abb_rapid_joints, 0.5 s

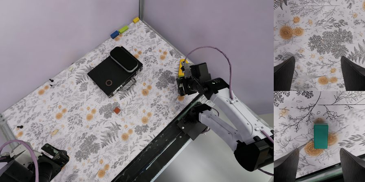R joints -24 48 28 -46 1 1, 147 -372 62, 38 -18 -91, -42 -91 0, 61. L joints -3 70 67 -52 -4 -6, 292 299 201, 58 4 -81, 8 -100 1, 70. Camera 152 -10 765, 24 -20 -95, -66 -75 0
T_ROB_R: MoveAbsJ [-23.7,47.9,27.9,-45.8,0.8,0.9], vmax, fine, tool0;
T_ROB_R: g_MoveTo 61.3;
T_ROB_L: MoveAbsJ [-3.1,70.1,67.3,-51.5,-3.8,-6.1], vmax, fine, tool0;
T_ROB_L: g_MoveTo 69.7;

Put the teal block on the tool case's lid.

T_ROB_R: MoveAbsJ [-24.1,47.9,27.8,-45.7,0.1,0.4], vmax, fine, tool0;
T_ROB_R: g_MoveTo 60.2;
T_ROB_L: MoveAbsJ [3.5,66.9,65.5,-55.0,-1.0,-0.9], vmax, fine, tool0;
T_ROB_L: g_MoveTo 70.4;
